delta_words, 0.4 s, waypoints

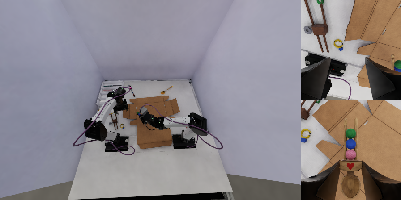R -66 829 348, -63 47 61, 69 -1 73, 40. L -249 795 386, -14 98 17, 92 7 38, 70. Camera 957, 1 84 54, 100 -1 0

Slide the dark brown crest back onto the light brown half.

R up 1 close 40 L left 114 down 74 tipaway 5 tipright 2 open 1
